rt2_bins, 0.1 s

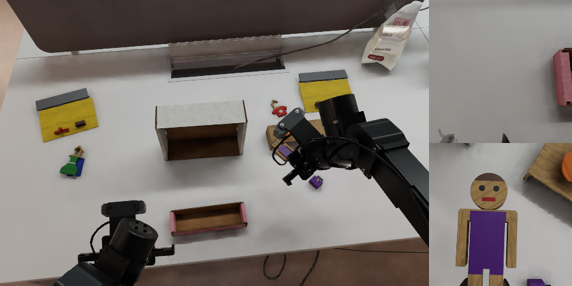R 453 -197 134, 35 24 -91, 57 -82 0, 19. L 312 165 99, 54 6 -84, 1 -100 -6, 26. Camera 155 7 756, 50 -3 -87, -8 -100 0

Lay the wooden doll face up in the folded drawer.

0 122 138 128 128 128 140 255 128 128 128 128 128 128 180
